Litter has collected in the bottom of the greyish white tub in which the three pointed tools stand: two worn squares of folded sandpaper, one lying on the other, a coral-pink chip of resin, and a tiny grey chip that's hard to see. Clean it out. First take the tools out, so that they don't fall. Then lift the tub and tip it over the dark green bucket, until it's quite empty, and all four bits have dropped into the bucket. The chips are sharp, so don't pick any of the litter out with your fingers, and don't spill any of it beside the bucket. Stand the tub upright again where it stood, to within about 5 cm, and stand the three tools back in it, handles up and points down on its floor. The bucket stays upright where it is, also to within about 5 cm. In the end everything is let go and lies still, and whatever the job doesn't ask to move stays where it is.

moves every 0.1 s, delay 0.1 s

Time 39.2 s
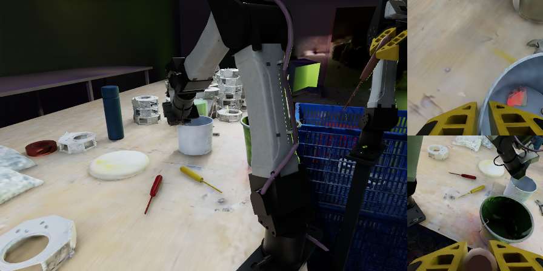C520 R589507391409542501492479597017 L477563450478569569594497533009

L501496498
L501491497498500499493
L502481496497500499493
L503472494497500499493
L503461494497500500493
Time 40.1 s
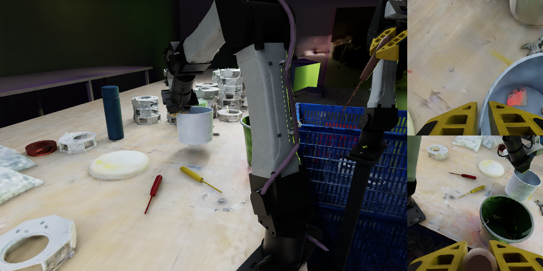C520 R589507391409542501492479597017 L477552449479573565594497534009

L510446490493507510493
L510450493496508510493
L508451497500507510493
L505466496501505507493
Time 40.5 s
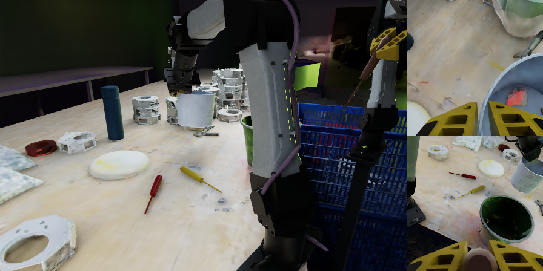C520 R589507391409542501492479597017 L479536451477573564596506527009

L503475494501503505493
L503482493501502504493
L502483494502501503493
L502481495503501503493
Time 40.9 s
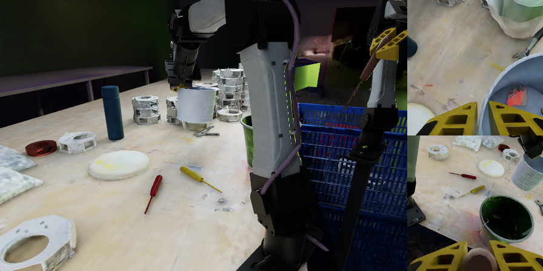C520 R589507391409542501492479597017 L479535451477574564596509525009

L502481496503501503493
L502483496503501503493
L501487497
L500494499
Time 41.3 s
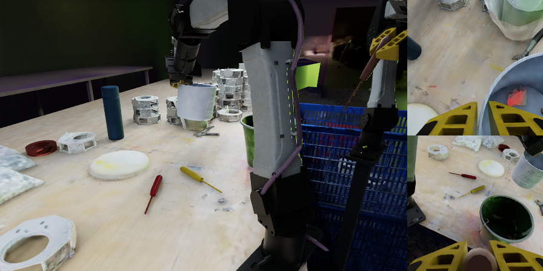C520 R589507391409542501492479597017 L480530449475571566596510525008

hold
L500504501
L500504501
L500504501
L499503501
L499503501
L500503501
L500503501
L500503501
L500503501
L499503501
L499503501
L500503501
L500503501
L500503501
L500503501
L499502501
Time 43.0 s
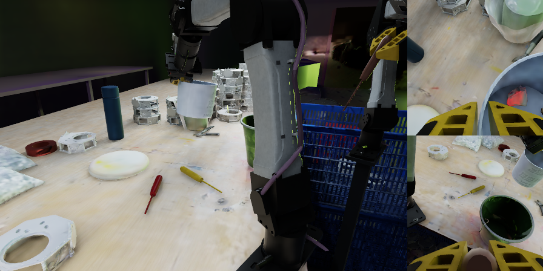C520 R589507391409542501492479597017 L480530449475571566596511525008

hold
hold
hold
hold
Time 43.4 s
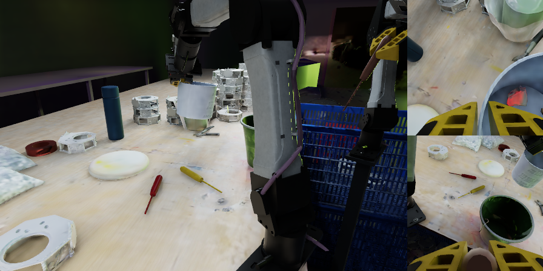C520 R589507391409542501492479597017 L480530449475571566596511524008

hold
L503493499498503503493
L507487497495505505493
L514478496492510510493
L520473493489514514493
L525473491487517517493
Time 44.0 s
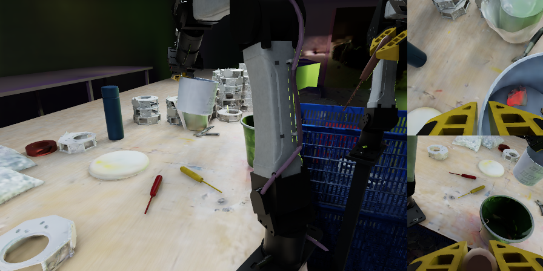C520 R589507391409542501492479597017 L483523450475571566597519517008

L528476490486518519493
L530480490488518520493
L531482491489518520493
L532482491491518520493
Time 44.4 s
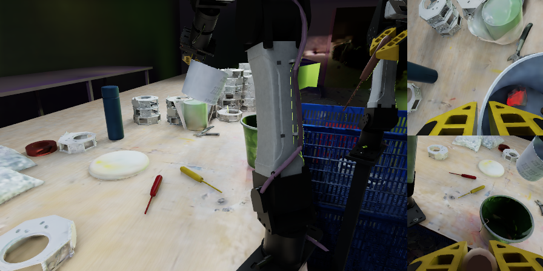C520 R589507391409542501492479597017 L492515451474571566593535498008

L533475491495517521493
L535473490498517522493
L537471488501517523493
L539471486503517523493
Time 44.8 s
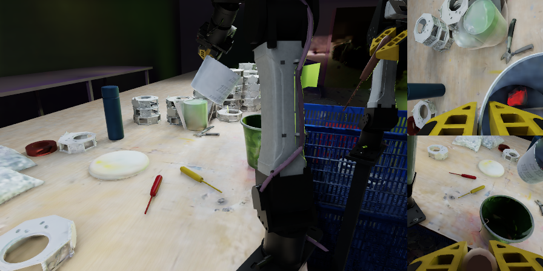C520 R589507391409542501492479597017 L507511451475569567581553476008

L538474487505516523493
L537479490506516522493
L535483492507516523493
L533485493508516522493
